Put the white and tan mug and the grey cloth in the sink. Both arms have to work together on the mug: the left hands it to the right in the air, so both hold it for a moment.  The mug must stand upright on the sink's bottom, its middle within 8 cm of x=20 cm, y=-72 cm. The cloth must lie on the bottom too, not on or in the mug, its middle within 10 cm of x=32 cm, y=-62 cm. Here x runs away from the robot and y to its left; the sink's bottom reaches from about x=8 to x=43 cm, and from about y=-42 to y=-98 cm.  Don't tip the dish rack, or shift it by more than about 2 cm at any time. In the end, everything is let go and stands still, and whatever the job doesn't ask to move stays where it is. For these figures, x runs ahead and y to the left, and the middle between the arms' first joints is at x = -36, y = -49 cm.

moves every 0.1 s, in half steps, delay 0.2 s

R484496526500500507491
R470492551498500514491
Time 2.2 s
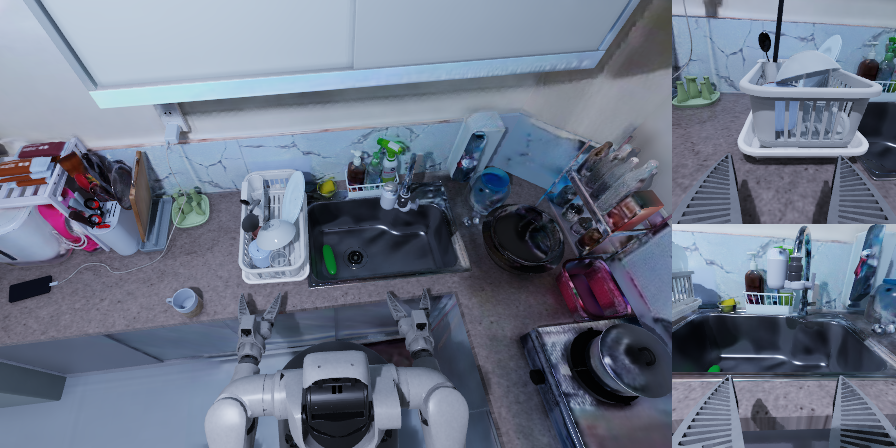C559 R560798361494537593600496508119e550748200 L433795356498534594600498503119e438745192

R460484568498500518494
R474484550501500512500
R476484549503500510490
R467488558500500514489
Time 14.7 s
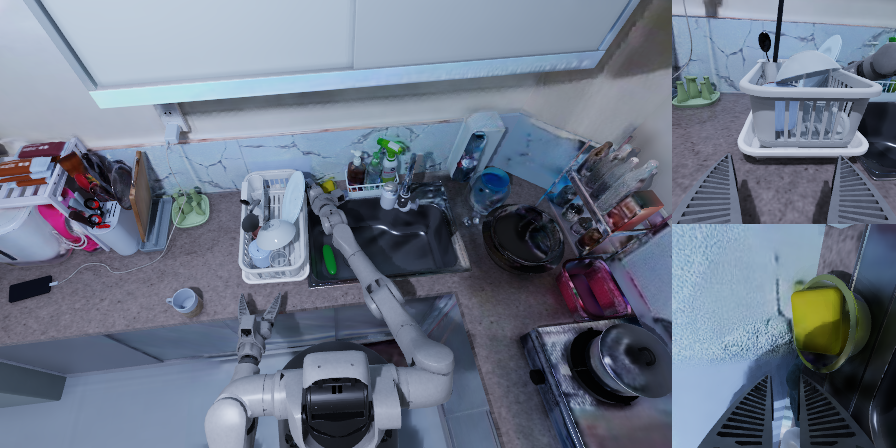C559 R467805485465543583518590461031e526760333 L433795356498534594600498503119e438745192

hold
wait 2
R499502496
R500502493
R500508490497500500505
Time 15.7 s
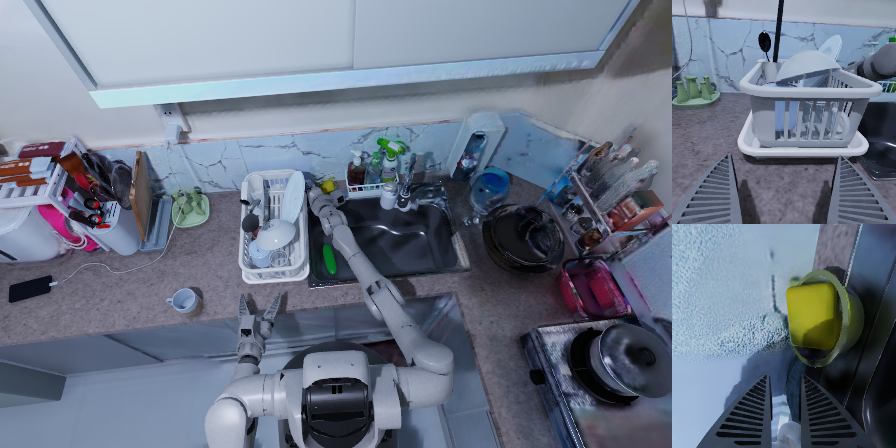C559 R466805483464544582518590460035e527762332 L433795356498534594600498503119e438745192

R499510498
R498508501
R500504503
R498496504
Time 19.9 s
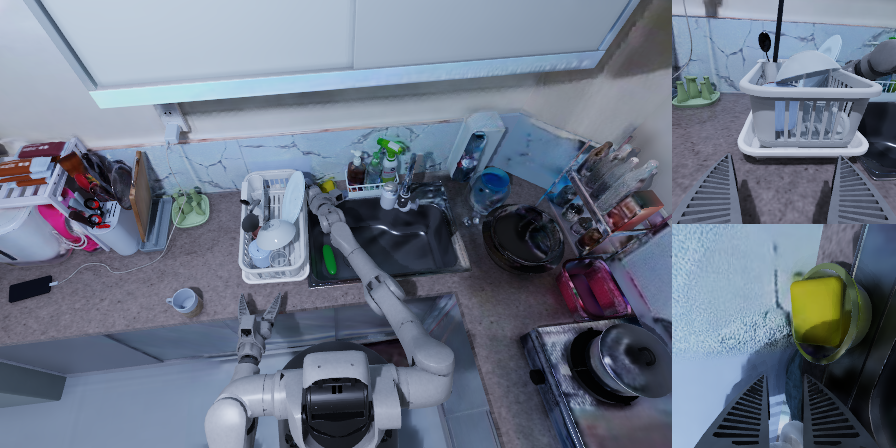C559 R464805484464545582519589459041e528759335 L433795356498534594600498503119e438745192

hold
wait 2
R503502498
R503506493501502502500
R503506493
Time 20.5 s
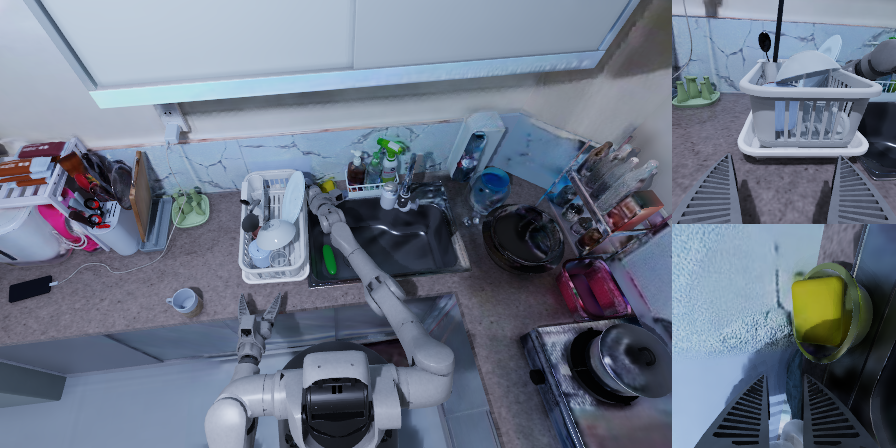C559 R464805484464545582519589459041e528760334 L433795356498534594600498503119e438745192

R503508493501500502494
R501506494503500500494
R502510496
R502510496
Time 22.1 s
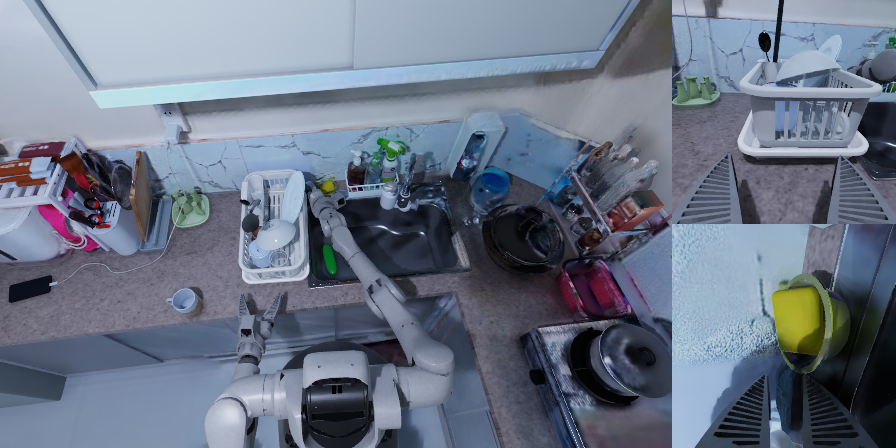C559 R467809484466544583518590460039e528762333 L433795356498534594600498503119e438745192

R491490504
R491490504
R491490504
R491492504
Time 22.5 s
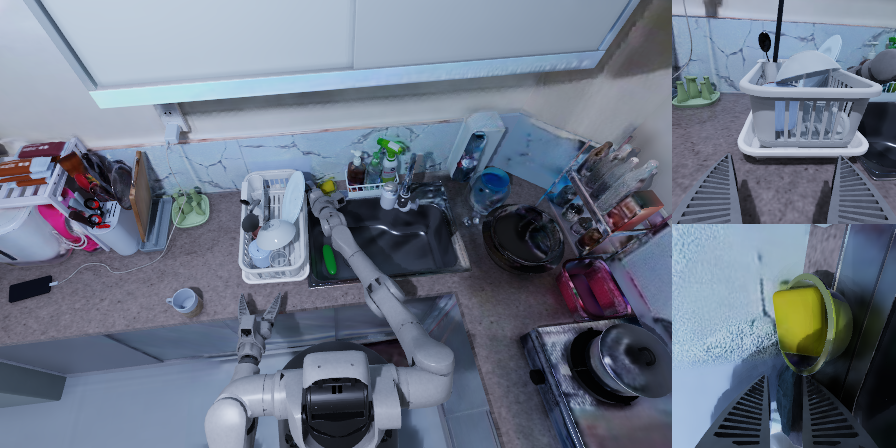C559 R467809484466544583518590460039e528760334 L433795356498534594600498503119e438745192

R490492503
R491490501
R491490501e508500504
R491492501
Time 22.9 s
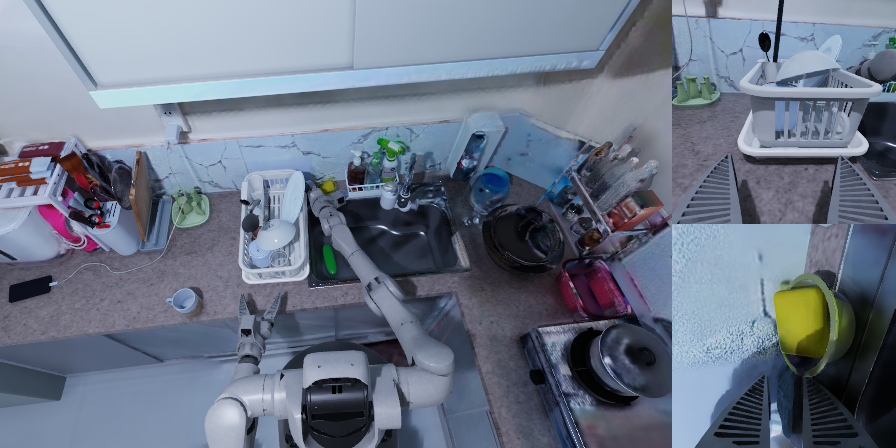C559 R467809485466544583518590460039e527759334 L433795356498534594600498503119e438745192

R500500500
R500500500
hold
hold
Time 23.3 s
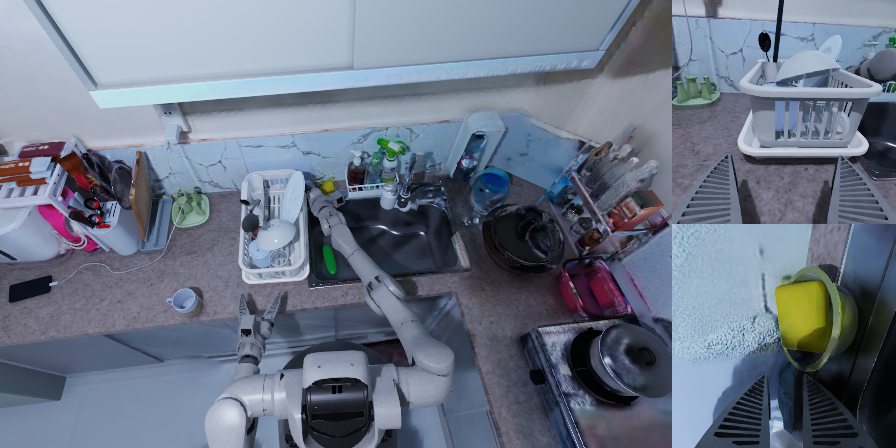C559 R466809484465544583518590460039e528759334 L433795356498534594600498503119e438745192

hold
R497500500500498500491
R499500498500498500491
R500502497500498500483
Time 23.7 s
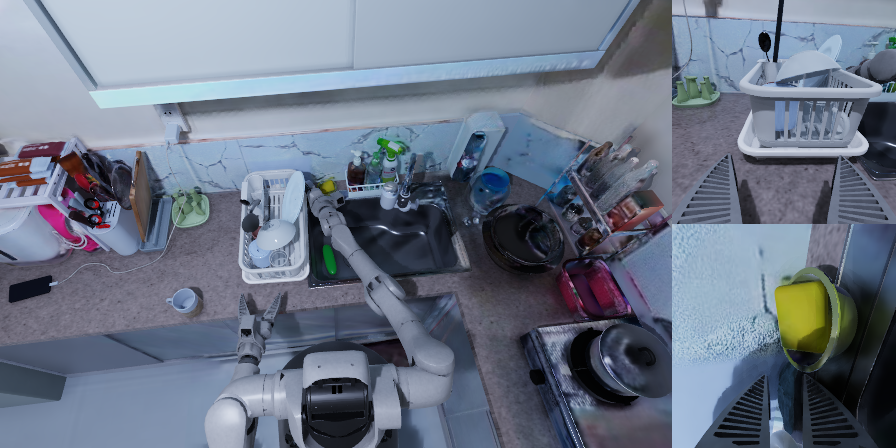C559 R466809484465544583518590460037e528760334 L433795356498534594600498503119e438745192

R499500498500500500489
R499498498500500500485
R499500498500500500492
R498500497500498500486
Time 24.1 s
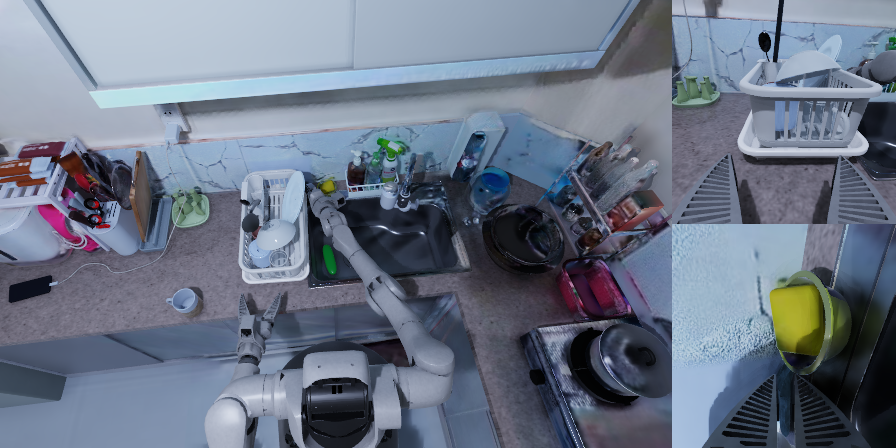C559 R467810484465544582518590460016e529760334 L433795356498534594600498503119e438745192

R499500498500500500489
R499500498500500500491
R497500500500500500492
R497500500500500500492
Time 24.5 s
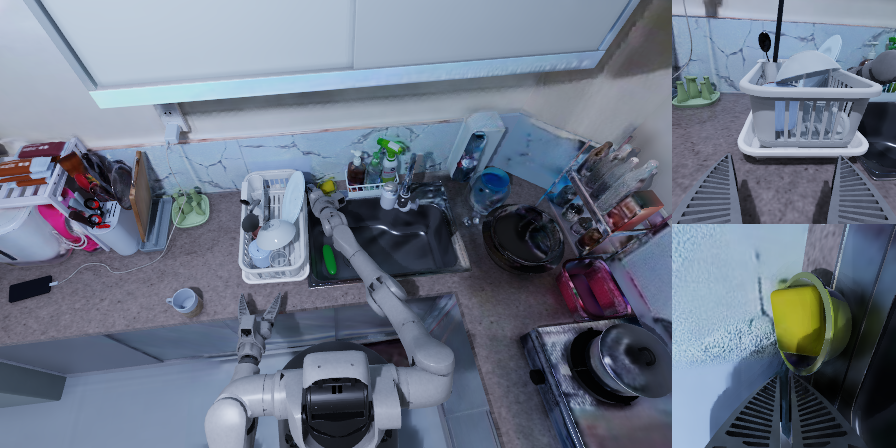C559 R467809484465544583518590460009e529761334 L433795356498534594600498503119e438745192

R499500498
hold
hold
hold
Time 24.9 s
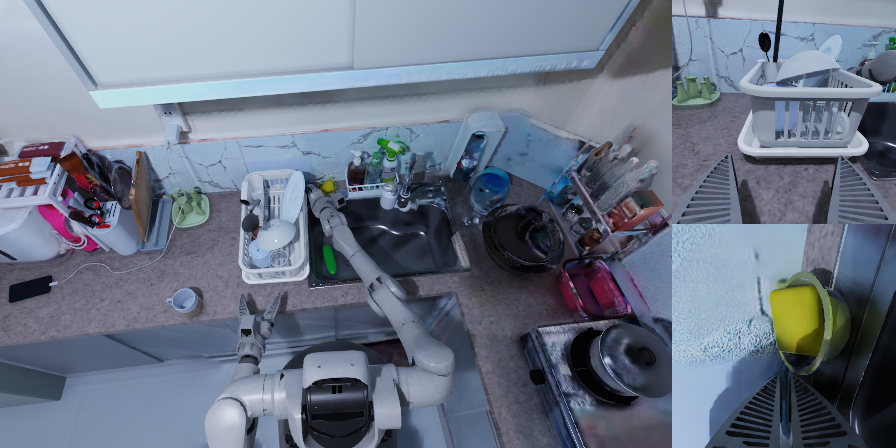C559 R467809484465544583517590460009e529761334 L433795356498534594600498503119e438745192

hold
R504500499502498496492
R512498499503496490492
R513496498504496488492
R513494498505494489492
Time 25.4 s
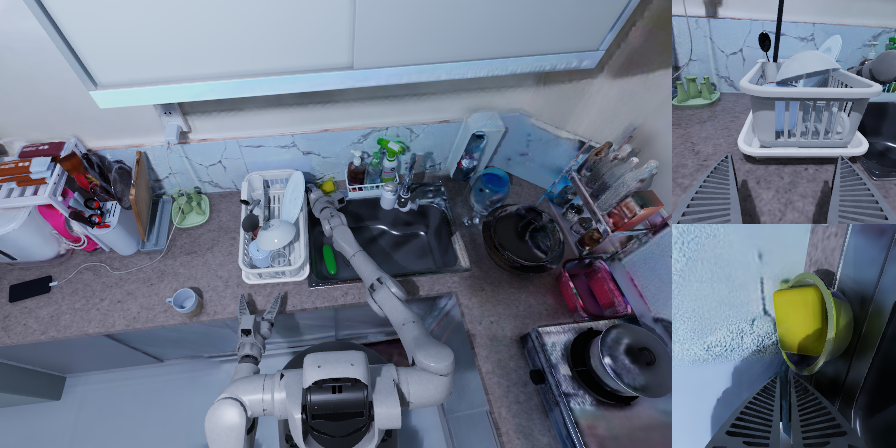C559 R467809484465544583519590461009e530762334 L433795356498534594600498503119e438745192

R512492499507492485492
R512490499508490480492
R506482498510488476492
R507472500511486475492
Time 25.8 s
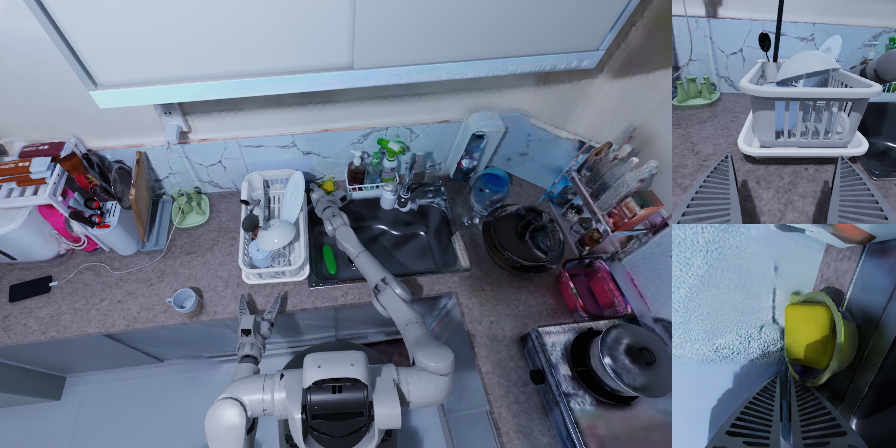C559 R470808484466544583530589465009e534764334 L433795356498534594600498503119e438745192

R507464503512484472492
R507464503512484469492
R507460503514482468492
R507458503514482468492
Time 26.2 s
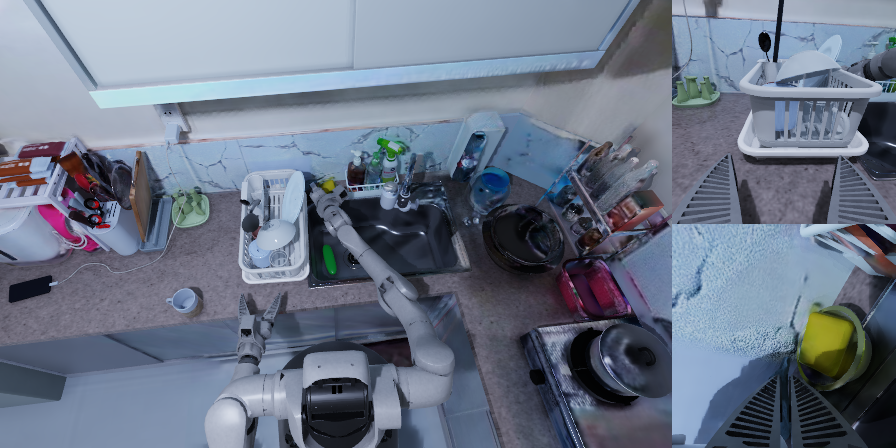C559 R471804483466544583549584475009e540764336 L433795356498534594600498503119e438745192

R512456499514482468492
R511452495511482467492
R516456484509484471492
R517456476507488475492e541500505
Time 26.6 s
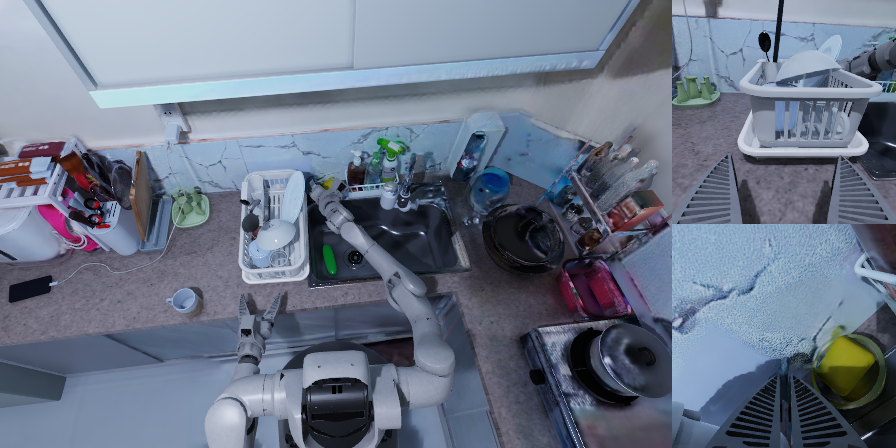C559 R473797482466545583569572490009e547763338 L433795356498534594600498503119e438745192

R527474459503492480492e547514491
R534490444499494488492
R543514440494498492492
R548524444491500494492
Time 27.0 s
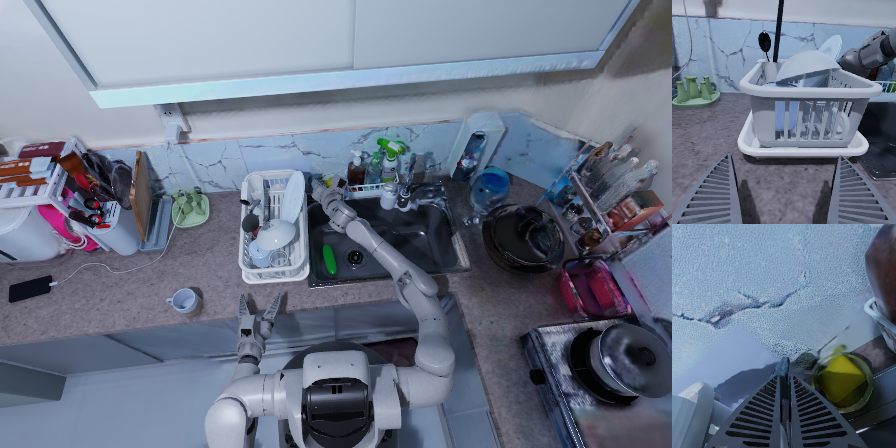C559 R477790476467547582580560498009e556763339 L433795356498534594600498503119e438745192

R541524451492500496492
R542530455493502497492
R545540453490502497492
R546544455490504497492
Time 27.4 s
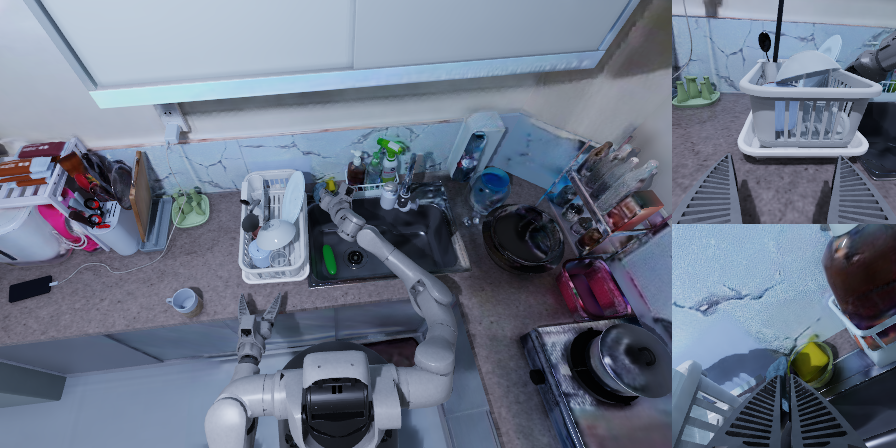C559 R485793466469551580582557495009e567768335 L433795356498534594600498503119e438745192

R545548460490504497492
R541558464489504498492
R540558467487506499492
R535562470488506501492
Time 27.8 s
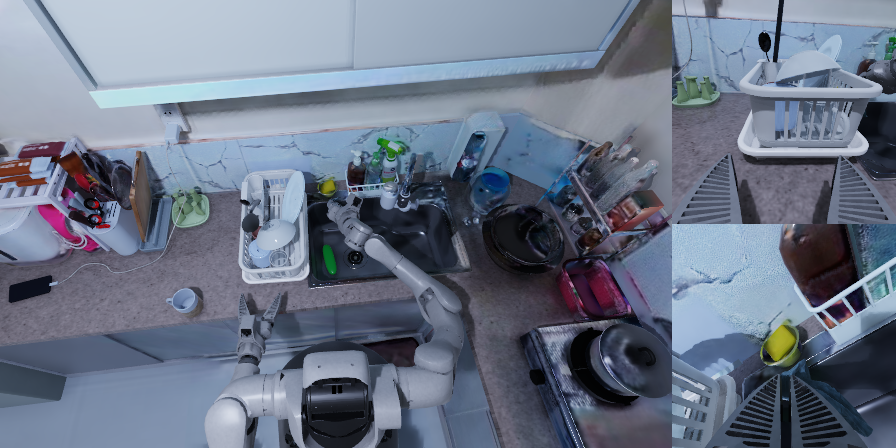C559 R493802457472557577583555490009e573771329 L433795356498534594600498503119e438745192

R531564475488506501493
R530568476488506501493
R521544485493506500493
R521546488491506501493
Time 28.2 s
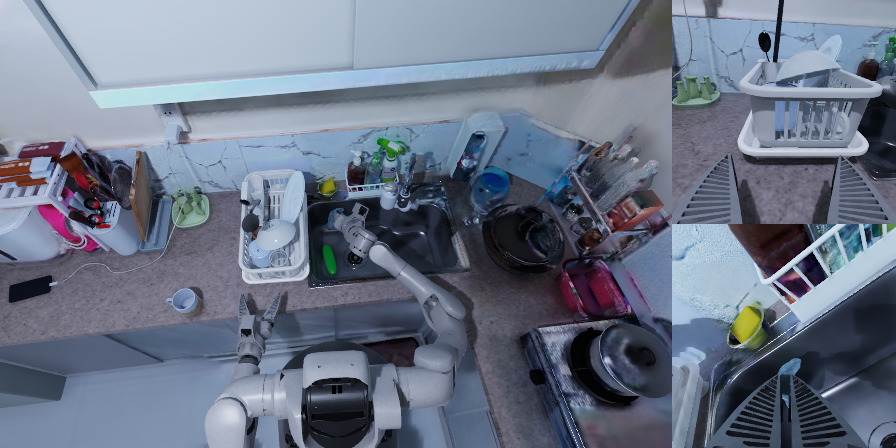C559 R500814452475563574583553483008e576774325 L433795356498534594600498503119e438745192

R522560487488508501493
R524570485488508501493
R518572487488510504493
R515576490487510506493
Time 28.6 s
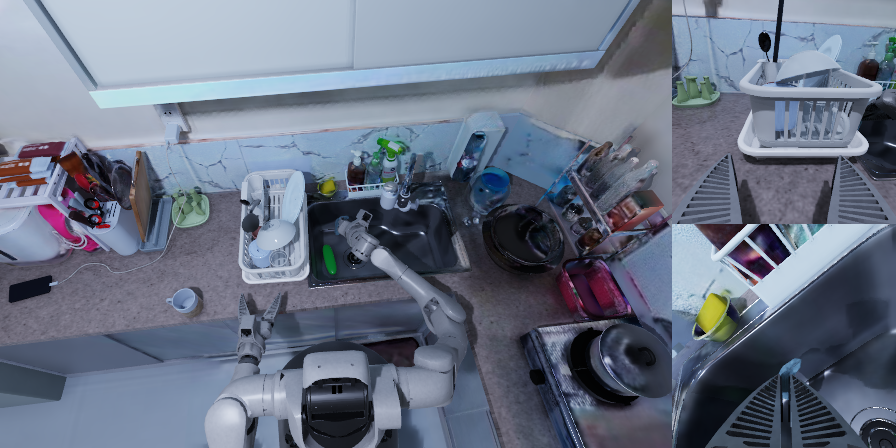C559 R505825449479567571582552476008e577776323 L433795356498534594600498503119e438745192

R509568491489510505493
R514566495489514508493
R518568497488516514493
R514550500491512511494
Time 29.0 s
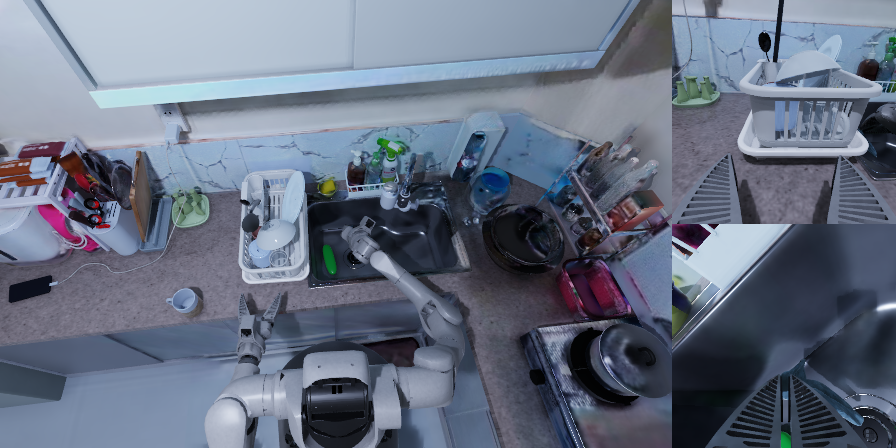C559 R509838448482572567578552465007e574778321 L433795356498534594600498503119e438745192

R524542500491518511494
R534542503490524517494
R546544502489528523494
R550540501491528521494
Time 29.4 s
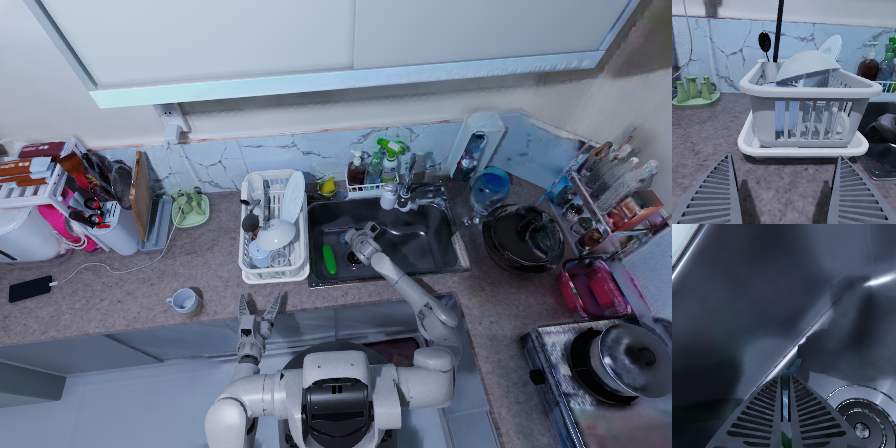C559 R514848448484575564569555453007e571780319 L433795356498534594600498503119e438745192

R530524498495518513494
R526518499495514511494
R530512501495516513494e512500496
R534514503496516512494e514500495
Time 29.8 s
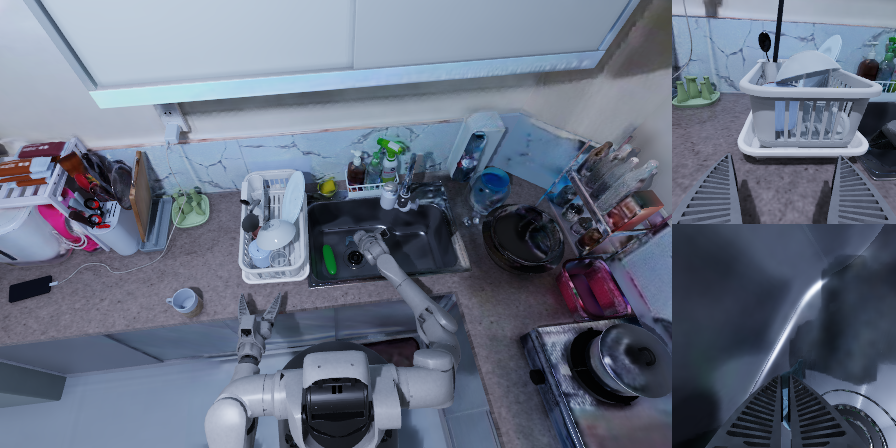C559 R523855448485576563554559440007e571782317 L433795356498534594600498503119e438745192

R524508503499508506494
R518506502499508506494
R521504502499508508494
R521506502497508507494
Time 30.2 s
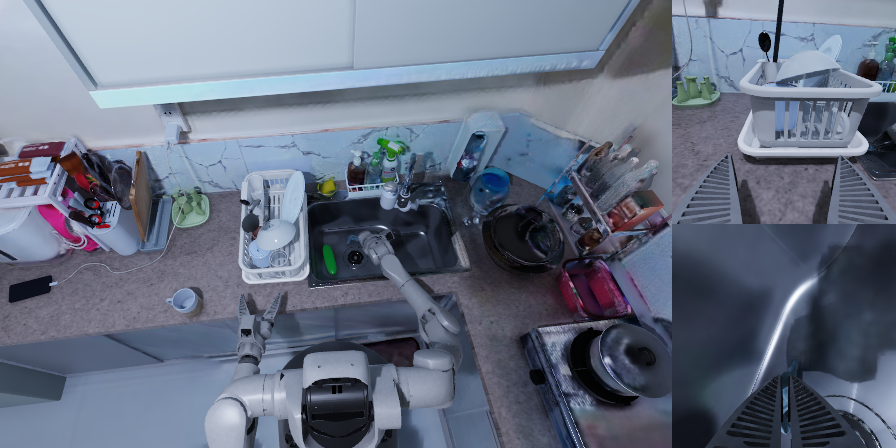C559 R527857449485577562545561435007e572782316 L433795356498534594600498503119e438745192

R518506502499506506494
R513504501501506504494
R513504501500506503494
R511500502498506504494
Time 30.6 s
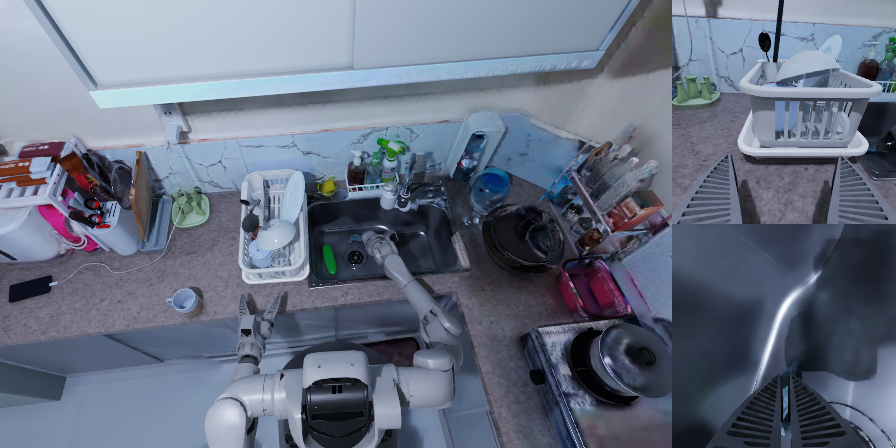C559 R531858449485577562539563433007e573782315 L433795356498534594600498503119e438745192

R511500505499506506494
R511502502
R504502499
hold
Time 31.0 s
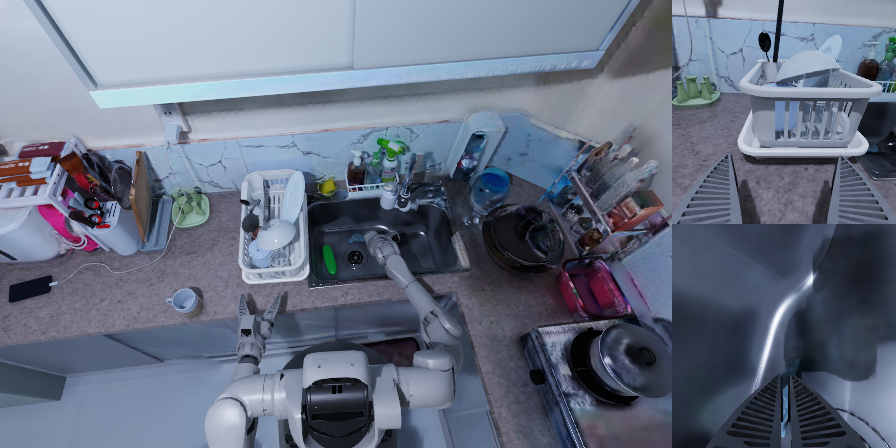C559 R533858449485577562536563431007e573783315 L433795356498534594600498503119e438745192

hold
R500498503
R500498503
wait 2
R500498503501500502514 L470502489501494502500
R501500502500500500512 L443504479503488500500
R500502500498500501511 L449506480503488500500
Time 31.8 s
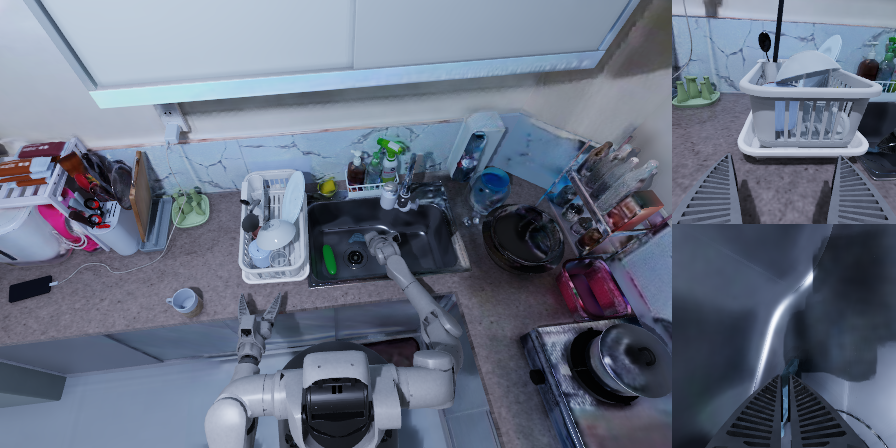C559 R533858449485577563535563431007e573783314 L432795356497533594600498504119e438745191

R499500498498500501520 L448508478503488500500
R498498501500500500520 L435508475504484502500e494478492
R497498500500500500512 L448508478501488502500e484480494
R502484489500500500506 L451506479501490502500
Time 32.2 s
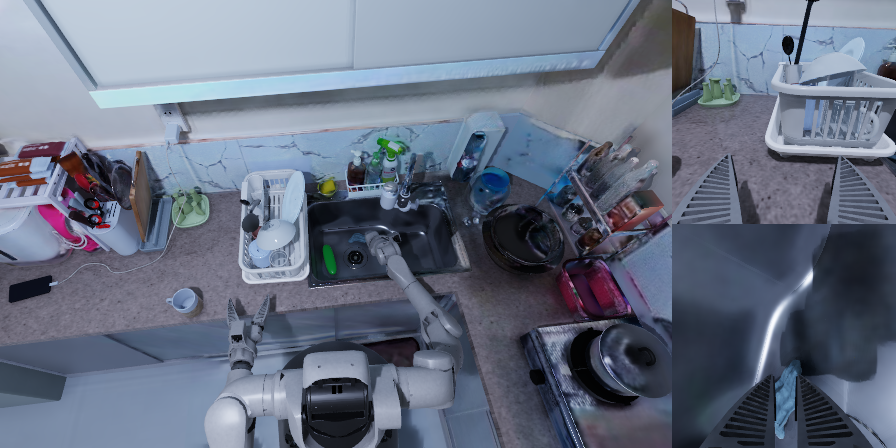C559 R534858449485577563534563431029e574783314 L421795352488531594599499513119e441741190

R505470477 L439506477503486500500
R508476477 L448506478503486500500
R507478475500498497500e536494489 L445506478504486502500e486488498
R507472473499496496500e542490487 L433506474504486502500e479488498
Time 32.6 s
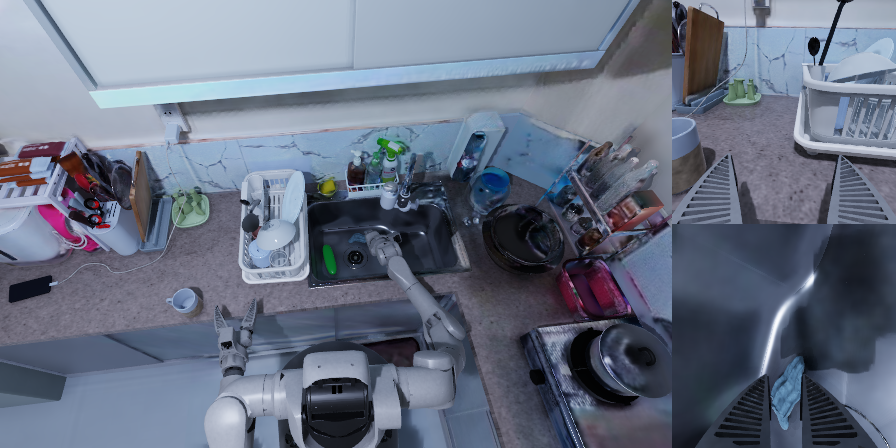C559 R534854447485576563534564431037e576783312 L410796348480529594598499521119e440739189

R510476476 L451506479501490502500
R507474478501490494505 L449504480501488502500
R505472469501486492505 L437506476504484502500
R504476475501486492500 L444504481504488502500e486500500
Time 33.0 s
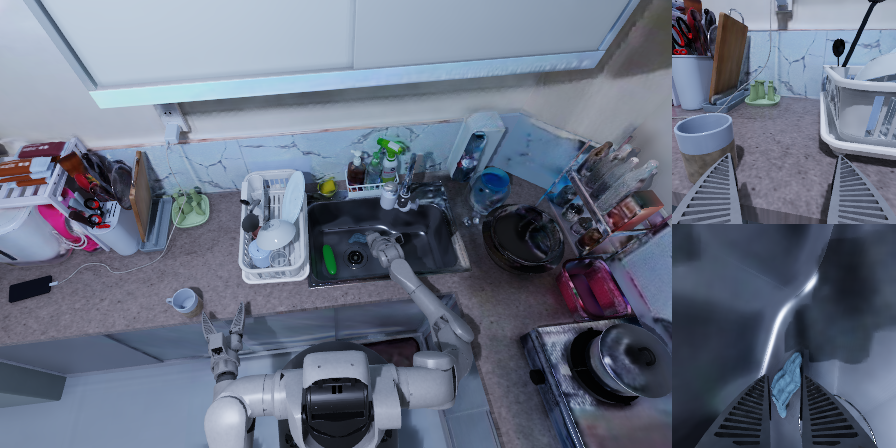C559 R535849442485576563537563432038e583782310 L399797344472527592596500529119e439737189

R503478473504482488500 L444502481504488502500e480498499
R502472469504474485500e557470494 L438502478504486502500
R501478474504478488500e552468497 L449504480503488500500
R506470481505478487500 L446502482503488500500
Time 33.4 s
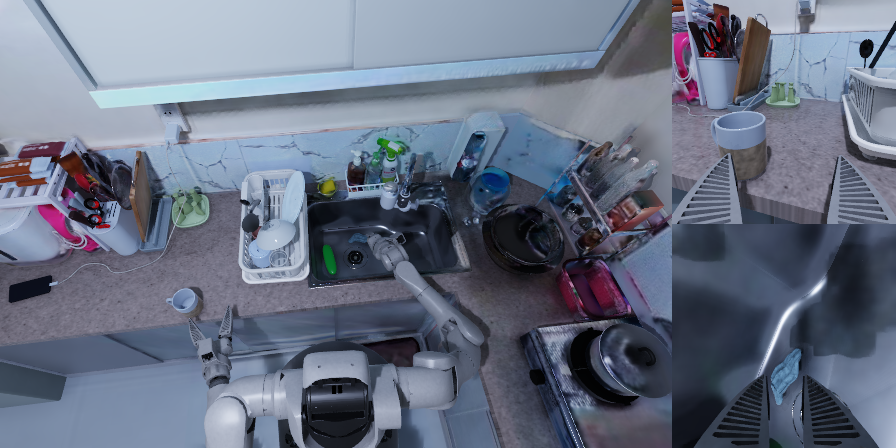C559 R535844437482576562549562438041e589780308 L388799339463525590593500538119e438738189

R501464477507472483500 L435502478504486502500e488508504
R498472477505476487500 L446502482504488502500e485506503
R501472474506476484505 L477500495503494500500
R500464468506470481505 L493498500
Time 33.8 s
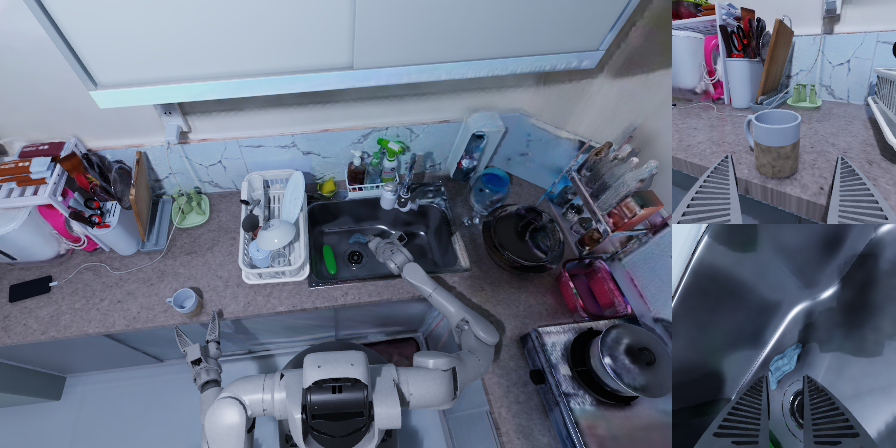C559 R535839432479576562563558449041e599774307 L376800335455523586589500546119e438739189

R500458466507464478500e552446500
R504460465508464477500e552442500 Le487496499
R507450468509464479500 Le486494500
R506450464509464479500
